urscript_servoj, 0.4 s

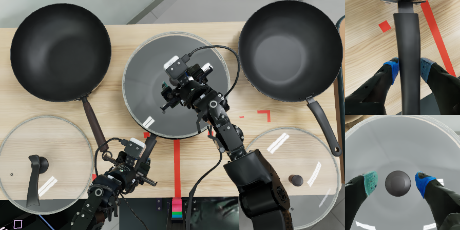R joints 49 7 -47 46 36 13 -39, 462 -3 157, 53 43 -73, 63 -78 -1, 53. L joints 4 -31 26 104 -35 1 59, 231 94 87, 31 -34 -89, -46 -87 17, 28. Camera 294 -9 851, 9 1 -100, -2 -100 -2
servoj([0.8614, 0.1193, -0.8134, 0.8009, 0.6214, 0.2339, -0.6774]) # right
rq_move(113) # right
servoj([0.0775, -0.5425, 0.4538, 1.8103, -0.6172, 0.0159, 1.0287]) # left
rq_move(179) # left

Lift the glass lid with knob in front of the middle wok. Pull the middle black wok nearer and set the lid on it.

servoj([0.8367, 0.1590, -0.8038, 0.9061, 0.6398, 0.2077, -0.7764]) # right
rq_move(77) # right
servoj([0.0811, -0.5262, 0.4621, 1.8165, -0.6014, 0.0488, 1.0304]) # left
rq_move(255) # left
